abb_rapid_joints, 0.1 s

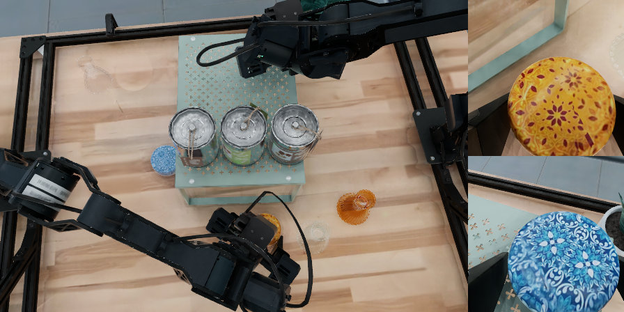R joints -9 100 77 -44 39 58, 180 -93 168, 68 18 -71, 26 -97 0, 75. L joints -31 138 104 -39 -45 -71, -151 -39 19, 51 -50 -70, -69 -72 1, 64. Camera -263 24 775, 35 -2 -94, -10 -99 -2
T_ROB_R: MoveAbsJ [-9.0,99.8,77.0,-43.6,39.4,57.7], vmax, fine, tool0;
T_ROB_R: g_MoveTo 74.8;
T_ROB_L: MoveAbsJ [-31.2,138.3,103.6,-38.8,-44.9,-70.8], vmax, fine, tool0;
T_ROB_L: g_MoveTo 63.7;

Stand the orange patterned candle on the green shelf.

T_ROB_R: MoveAbsJ [-8.5,99.3,77.1,-44.2,40.0,58.3], vmax, fine, tool0;
T_ROB_R: g_MoveTo 75.1;
T_ROB_L: MoveAbsJ [-31.2,137.8,104.5,-40.4,-44.8,-70.8], vmax, fine, tool0;
T_ROB_L: g_MoveTo 23.0;
